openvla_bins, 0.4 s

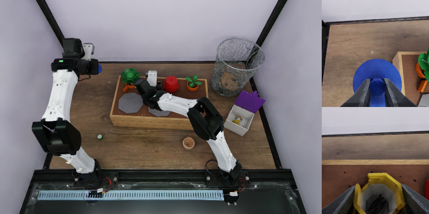R -44 -128 1025, 5 -52 85, 100 3 -4, 46. L -316 -189 882, 5 -21 98, 100 5 -4, 15. Camera 938, 0 -53 -85

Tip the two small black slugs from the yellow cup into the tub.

135 117 98 129 124 131 0 128 128 128 128 128 128 0
